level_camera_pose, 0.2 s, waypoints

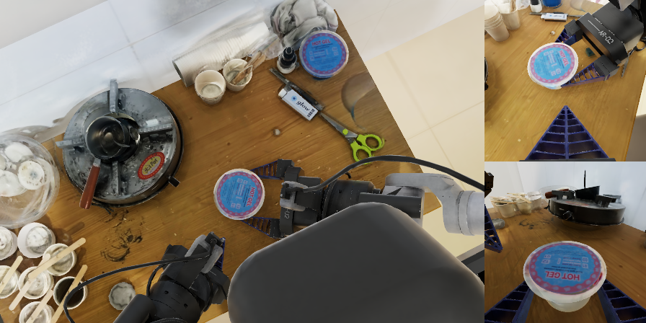R -1 1082 126, -96 27 11, 12 1 99, 74. L -36 1048 42, 44 63 64, 83 -1 -56, 0. Camera 1113, 0 99 17, 100 0 0
R500771282404527511512501599074 L491762261544563564583499444000

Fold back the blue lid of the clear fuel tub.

R499771282404526511512500599061 L492764262544563564583500444000
